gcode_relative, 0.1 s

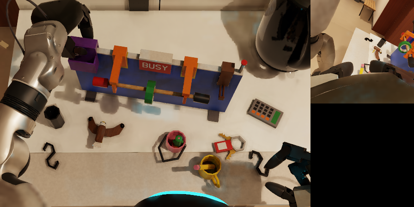R 198 -171 188, -6 95 -32, 88 20 44, 24, tips -30 67 126, -27 99 122, -56 44 54. L 415 192 209, -4 -28 -96, 100 -6 -2, 20, tips 6 72 130, 3 98 133, 43 41 59. Camera 16 30 871, 40 2 -92, 10 -100 2

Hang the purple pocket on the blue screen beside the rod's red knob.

T1 G91 G1 X0.0 Y0.0 Z0.0 A0.0 B0.0 C0.0 S30.9
T2 G91 G1 X-0.1 Y-0.1 Z-3.3 A0.0 B0.0 C0.0 S2.8
